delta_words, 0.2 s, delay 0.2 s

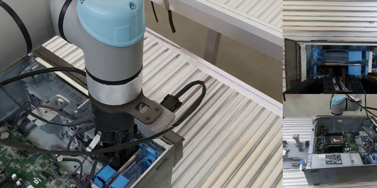R -40 551 360, -2 100 1, -64 0 -77, 20. Camera 729, 0 74 67, 100 0 0

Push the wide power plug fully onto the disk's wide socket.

R up 46 away 1 tipaway 3 ccw 4 tipright 2 open 9
